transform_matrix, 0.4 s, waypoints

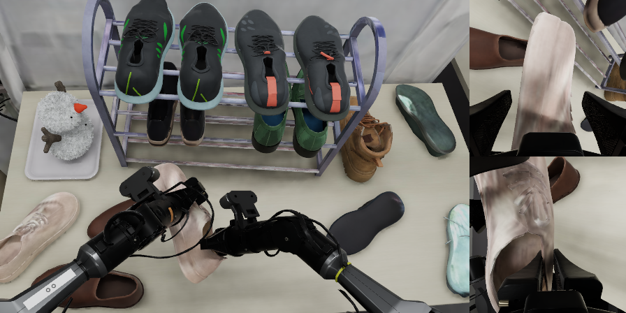R 202 -30 200, 14 61 -78, 21 -79 -58, 13. L 282 42 226, 46 -24 -85, 42 -79 45, 99. Camera -3 6 1046, 43 -10 -90, -5 -99 9
right matrix: 0.968 0.206 0.142 0.202 0.079 -0.790 0.607 -0.030 0.237 -0.577 -0.782 0.200; gripper: 0.013
left matrix: 0.782 0.418 0.462 0.282 0.564 -0.789 -0.242 0.042 0.263 0.450 -0.853 0.226; gripper: 0.099

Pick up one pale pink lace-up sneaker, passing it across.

right matrix: 0.969 0.202 0.142 0.201 0.076 -0.792 0.606 -0.031 0.235 -0.576 -0.783 0.200; gripper: 0.000
left matrix: 0.785 0.418 0.456 0.282 0.564 -0.788 -0.247 0.040 0.256 0.452 -0.855 0.219; gripper: 0.042
